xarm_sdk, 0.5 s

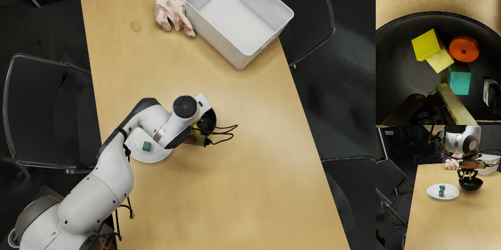R 775 -109 60, 12 5 -99, -38 92 0, 42. Camera 569 -243 1078, 18 12 -98, 54 -84 0
arm.set_servo_cartesian([775.3, -109.2, 60.4, 179.8, 7.4, -157.4])
arm.set_gripper_position(408)

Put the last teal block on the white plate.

arm.set_servo_cartesian([782.7, -107.8, 39.5, 180.1, 7.7, -157.3])
arm.set_gripper_position(406)
